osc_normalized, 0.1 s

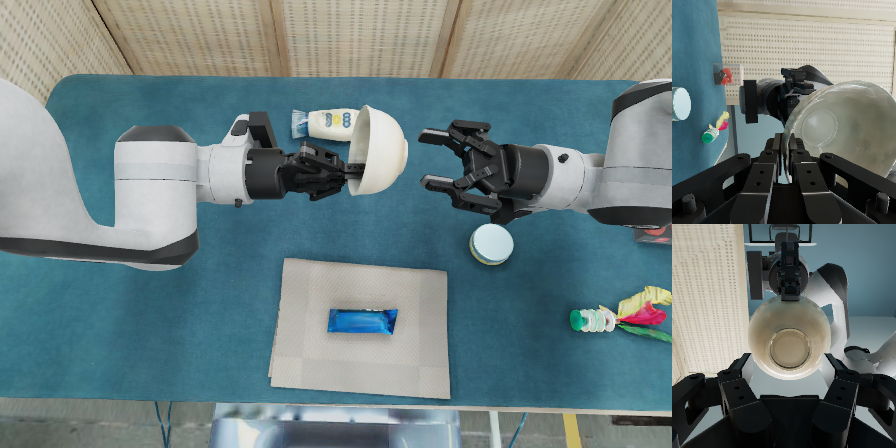R 483 -122 282, -1 98 21, -100 0 0, 63. L 478 -25 244, 0 -100 7, 0 7 100, 5. Camera 153 -6 775, 42 1 -91, 4 -100 0

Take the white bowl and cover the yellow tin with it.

[0.000, 0.000, 0.000, 0.000, 0.000, 0.000, -0.48, 0.000, -0.001, 0.002, 0.000, 0.000, 0.000, 1.00]
